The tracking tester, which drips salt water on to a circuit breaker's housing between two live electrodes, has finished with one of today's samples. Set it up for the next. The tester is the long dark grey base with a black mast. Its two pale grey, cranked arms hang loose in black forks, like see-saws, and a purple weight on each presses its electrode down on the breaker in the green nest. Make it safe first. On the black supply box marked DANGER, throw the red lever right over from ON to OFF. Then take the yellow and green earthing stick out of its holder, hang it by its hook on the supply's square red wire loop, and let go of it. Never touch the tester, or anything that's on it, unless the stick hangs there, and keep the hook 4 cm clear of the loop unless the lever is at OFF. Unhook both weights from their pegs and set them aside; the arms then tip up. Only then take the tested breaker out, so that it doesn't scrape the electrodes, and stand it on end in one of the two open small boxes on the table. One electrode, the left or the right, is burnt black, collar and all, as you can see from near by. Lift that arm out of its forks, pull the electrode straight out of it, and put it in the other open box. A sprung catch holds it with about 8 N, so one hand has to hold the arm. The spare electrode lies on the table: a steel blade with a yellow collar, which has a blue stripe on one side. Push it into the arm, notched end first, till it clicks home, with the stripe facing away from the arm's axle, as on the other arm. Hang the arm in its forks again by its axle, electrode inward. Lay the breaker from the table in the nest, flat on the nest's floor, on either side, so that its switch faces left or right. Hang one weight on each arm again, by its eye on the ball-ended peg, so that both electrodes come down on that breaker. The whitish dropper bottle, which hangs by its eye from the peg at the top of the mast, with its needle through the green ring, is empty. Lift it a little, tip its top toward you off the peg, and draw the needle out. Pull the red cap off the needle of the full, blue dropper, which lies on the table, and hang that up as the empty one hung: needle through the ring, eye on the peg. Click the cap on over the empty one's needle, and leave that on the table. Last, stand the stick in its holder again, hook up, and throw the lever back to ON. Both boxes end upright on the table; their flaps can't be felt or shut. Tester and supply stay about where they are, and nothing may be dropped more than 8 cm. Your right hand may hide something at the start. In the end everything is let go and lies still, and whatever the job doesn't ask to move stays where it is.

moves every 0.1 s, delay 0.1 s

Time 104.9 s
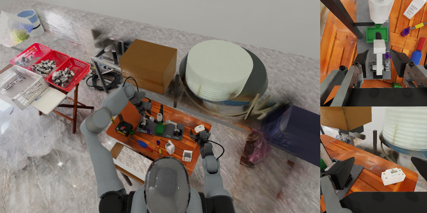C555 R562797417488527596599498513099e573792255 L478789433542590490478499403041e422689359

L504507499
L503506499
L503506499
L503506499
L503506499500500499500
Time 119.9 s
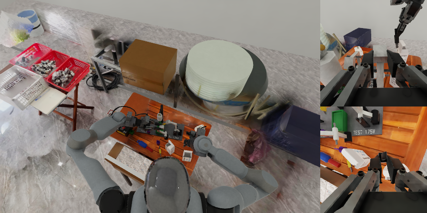C555 R539796384482590541595527483014e626755308 L501782407597522489488503401024e395716347

R509507490495498489490
R509507492496499491490
R506506492497499493490
R506505494498499494490e502474514
R506504495498499495490
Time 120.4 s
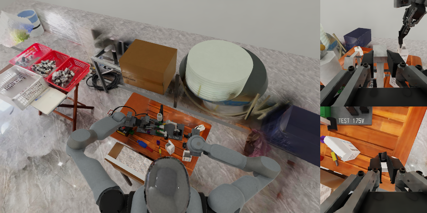C555 R541799378496594533598509485014e628740322 L501782407597522489488503401024e395716347

R506504495498500496490
R505504494497500496490e499479512
R504504495497499496490e498478513
R503501499499499497490
hold
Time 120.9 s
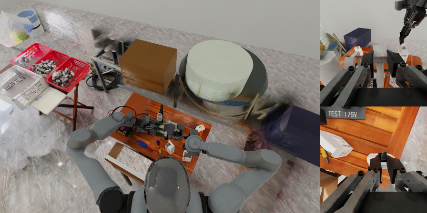C555 R544801376504596529599500486014e628730327 L501782407597522489488503401024e395716347

hold
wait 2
R498507499
R497515499501498500490
R497524496e500496501
R499526493e500493502
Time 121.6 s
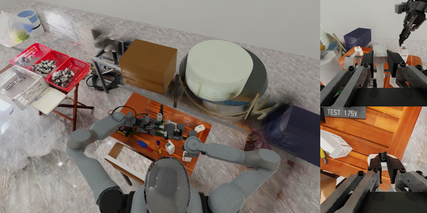C555 R543805375504595530599500487014e627730328 L501782407597522489488503401024e395716347

R502523495
R501514497
R500511497
R499511498e499491505
R499513496e499489506
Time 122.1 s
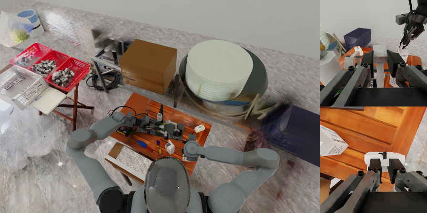C555 R543812374504595530599500488014e627729329 L501782407597522489488503401024e395716347

R501509498
R501508499
R500507499
R499508497e498494504
R499508498e498492506
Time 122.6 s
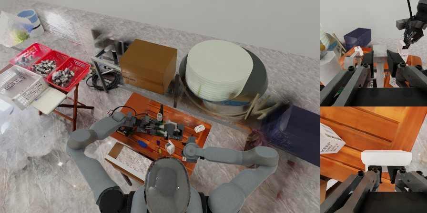C555 R543817372504595529599500487014e626727330 L501782407597522489488503401024e395716347

R500505499
R501503500
hold
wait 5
R500500500500500500514
R500500500500500500511
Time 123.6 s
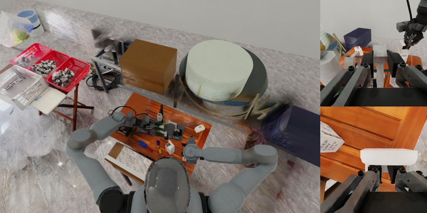C555 R543819372504595529599500488014e626725332 L501782407597522489488503401024e395716347

R500500500500500500509
hold
hold
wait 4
R501477505
R502454510
